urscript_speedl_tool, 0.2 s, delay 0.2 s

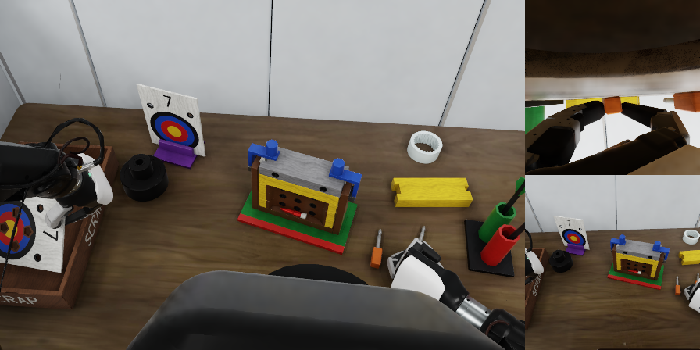R 287 801 430, 21 44 87, -97 -5 25, 16, tips -5 125 180, -4 159 176, -14 122 115, -33 124 111, -52 128 109. L -355 715 444, -65 71 -27, 43 64 64, 4, tips 9 133 173, 7 155 171, 17 123 114, 36 124 110, 55 128 108. Camera 815, 0 79 61, 100 0 0

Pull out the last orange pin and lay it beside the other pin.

speedl(in_tool([-0.001, 0.003, -0.004, -0.02, -0.01, -0.02]), a=5) # right
rq_move(255) # right
set_thumb([0.000, 0.000, 0.000]) # right
set_index([0.000, 0.000, 0.000]) # right
set_middle([0.000, 0.000, 0.000]) # right
set_ring([0.000, 0.000, 0.000]) # right
set_little([0.000, 0.000, 0.000]) # right
speedl(in_tool([0.001, 0.000, -0.002, 0.00, 0.00, 0.00]), a=5) # left
rq_move(255) # left
set_thumb([0.000, 0.000, 0.000]) # left
set_index([0.000, 0.000, 0.000]) # left
set_middle([0.000, 0.000, 0.000]) # left
set_ring([0.000, 0.000, 0.000]) # left
set_little([0.000, 0.000, 0.000]) # left
